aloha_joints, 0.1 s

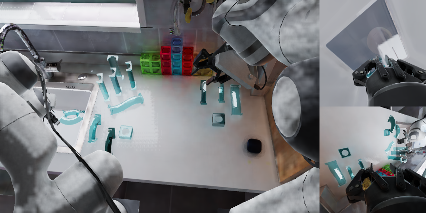R joints 19 -2 -11 -139 47 131 -17, 470 -53 401, 0 57 -82, 18 81 56, 64. L joints 49 58 -5 -105 -3 164 81, 448 629 38, 8 -4 -100, 56 83 2, 29. Camera -106 -12 1117, 53 11 -84, 10 -99 -6
[0.851, 1.016, -0.094, -1.836, -0.052, 2.866, 1.416, 0.34, 0.326, -0.031, -0.184, -2.422, 0.823, 2.293, -0.292, 0.73]

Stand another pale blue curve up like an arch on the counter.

[0.839, 1.052, -0.089, -1.797, -0.062, 2.848, 1.392, 0.34, 0.327, -0.031, -0.184, -2.422, 0.823, 2.293, -0.292, 0.73]
